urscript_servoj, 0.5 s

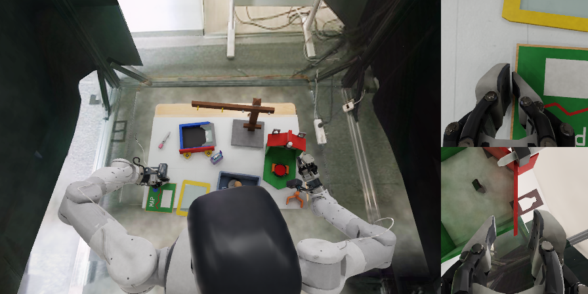R joints -68 -25 11 -74 -62 57 -49, 444 -347 135, 88 40 26, -6 -45 89, 37. L joints 21 -40 40 -64 64 -32 42, 361 289 18, 1 -71 -70, -100 0 -1, 0. Camera 29 17 1239, 39 1 -92, 0 -100 -1
servoj([-1.1866, -0.4290, 0.1857, -1.2926, -1.0868, 0.9986, -0.8605]) # right
rq_move(180) # right
servoj([0.3679, -0.6901, 0.7056, -1.1194, 1.1101, -0.5567, 0.7393]) # left
rq_move(255) # left

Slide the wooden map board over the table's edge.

rq_move(179) # right
servoj([0.3636, -0.6497, 0.7184, -1.1786, 1.1213, -0.5387, 0.7121]) # left
